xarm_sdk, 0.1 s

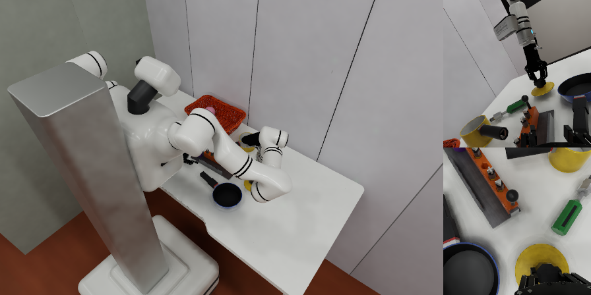R 288 -263 53, 12 22 -97, 87 -49 0, 30. L 225 7 72, 40 -90 -19, -85 -28 -45, 45. Camera -392 -618 1027, 55 43 -72, 62 -79 0
right.set_servo_cartesian([288.3, -263.0, 53.4, -179.8, -14.3, 60.8])
right.set_gripper_position(414)
left.set_servo_cartesian([224.9, 7.0, 72.5, -113.1, -60.7, -135.8])
left.set_gripper_position(620)

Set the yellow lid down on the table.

right.set_servo_cartesian([287.7, -263.7, 33.4, -180.0, -14.6, 60.6])
right.set_gripper_position(0)
left.set_servo_cartesian([225.0, 6.9, 72.7, -113.0, -60.7, -135.9])
left.set_gripper_position(638)
